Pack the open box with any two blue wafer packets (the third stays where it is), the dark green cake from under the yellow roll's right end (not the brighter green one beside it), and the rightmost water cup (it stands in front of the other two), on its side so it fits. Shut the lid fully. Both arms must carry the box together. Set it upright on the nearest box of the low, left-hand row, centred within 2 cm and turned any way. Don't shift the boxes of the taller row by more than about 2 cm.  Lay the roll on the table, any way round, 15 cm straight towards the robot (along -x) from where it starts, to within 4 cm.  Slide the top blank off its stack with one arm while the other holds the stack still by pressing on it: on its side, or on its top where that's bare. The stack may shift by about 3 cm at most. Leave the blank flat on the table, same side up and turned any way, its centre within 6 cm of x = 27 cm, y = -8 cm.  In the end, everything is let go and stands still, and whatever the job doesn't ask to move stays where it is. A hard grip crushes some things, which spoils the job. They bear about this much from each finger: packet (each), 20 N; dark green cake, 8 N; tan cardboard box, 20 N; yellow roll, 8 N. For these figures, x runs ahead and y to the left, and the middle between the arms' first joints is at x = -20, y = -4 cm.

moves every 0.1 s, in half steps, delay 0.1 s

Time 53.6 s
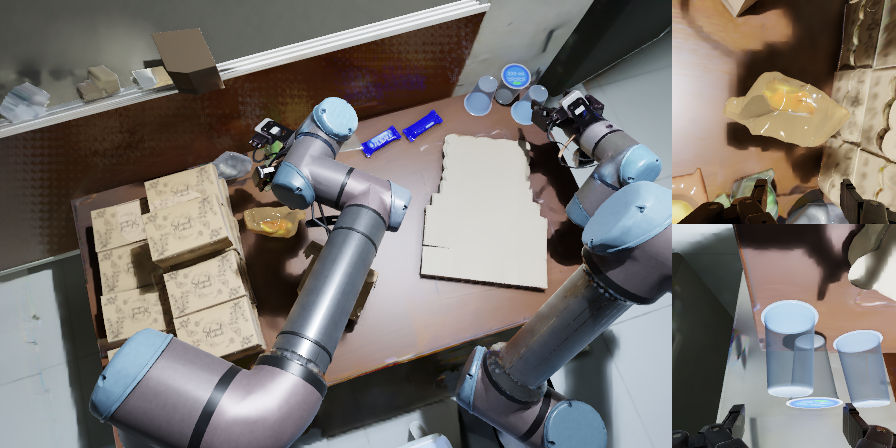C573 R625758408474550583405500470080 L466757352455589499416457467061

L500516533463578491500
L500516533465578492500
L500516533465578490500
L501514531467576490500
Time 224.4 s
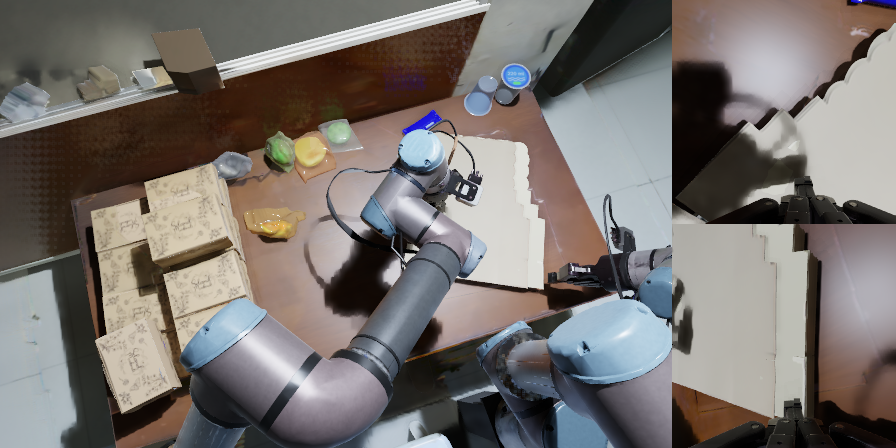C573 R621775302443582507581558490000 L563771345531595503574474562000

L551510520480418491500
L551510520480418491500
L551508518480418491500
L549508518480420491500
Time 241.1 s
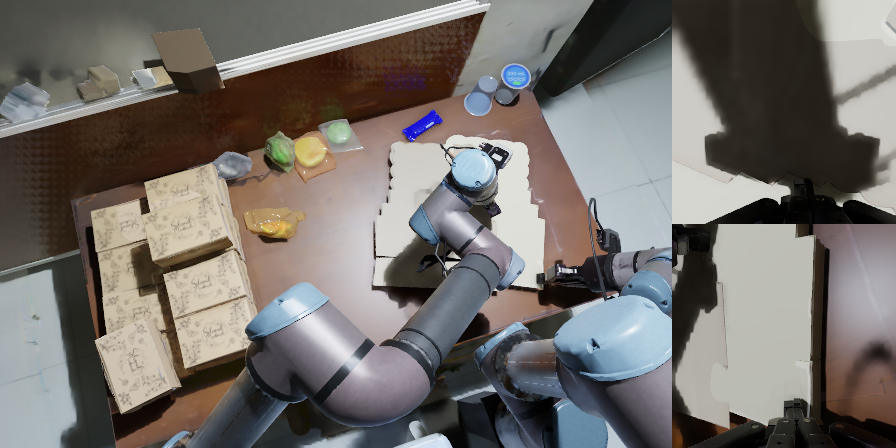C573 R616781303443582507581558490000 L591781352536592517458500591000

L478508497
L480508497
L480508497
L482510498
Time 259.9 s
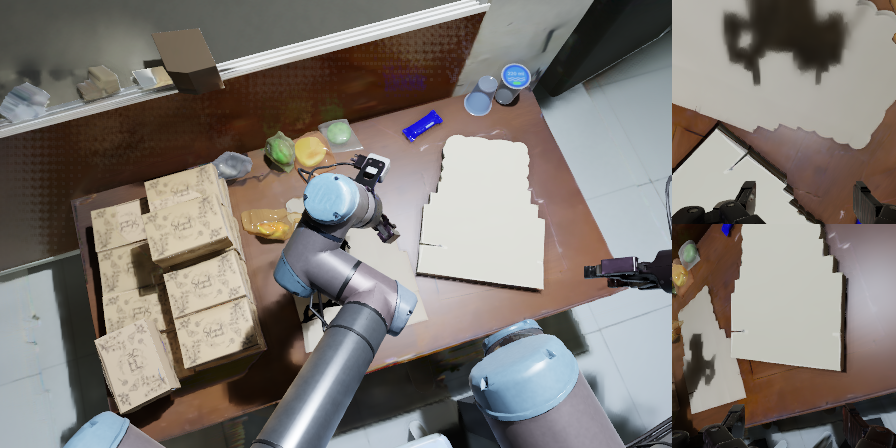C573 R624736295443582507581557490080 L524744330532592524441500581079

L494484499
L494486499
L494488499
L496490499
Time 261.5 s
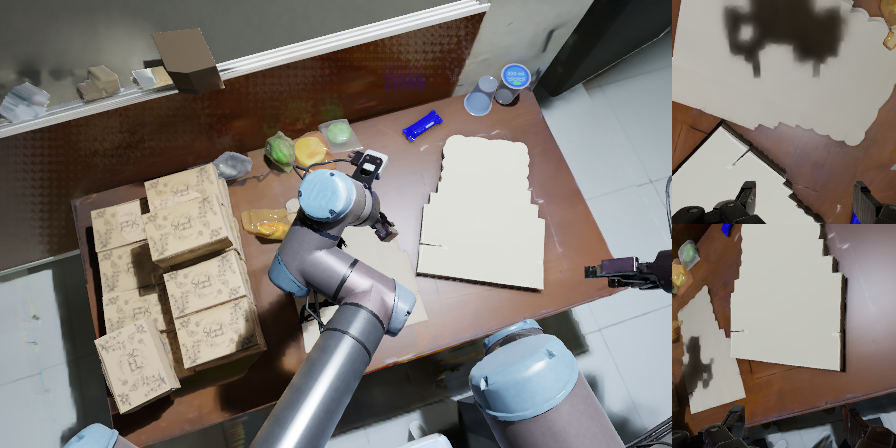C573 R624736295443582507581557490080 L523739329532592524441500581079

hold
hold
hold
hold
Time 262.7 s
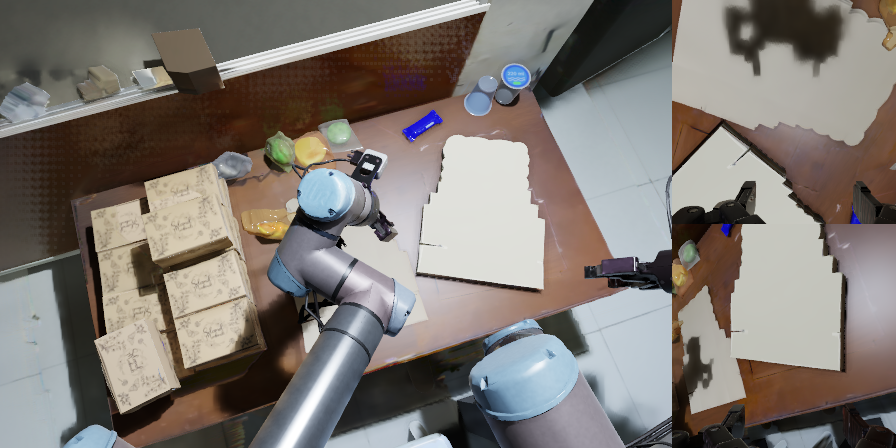C573 R624736295443582507581557490080 L522739329532592524441500581079

done
